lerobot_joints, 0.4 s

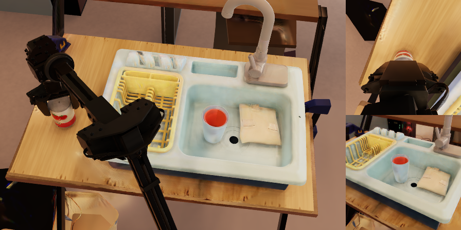R joints 44 33 -21 -1 76 17, 315 290 62, 0 1 -100, 43 -90 -1, 44. Camera -160 5 744, 57 7 -82, 12 -99 0
{"j1.pos": 43.5, "j2.pos": 32.6, "j3.pos": -21.4, "j4.pos": -0.9, "j5.pos": 76.4, "j6.pos": 17.1, "grip.pos": 85}

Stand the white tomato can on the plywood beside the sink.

{"j1.pos": 43.5, "j2.pos": 32.8, "j3.pos": -20.7, "j4.pos": -0.9, "j5.pos": 75.6, "j6.pos": 17.2, "grip.pos": 0}
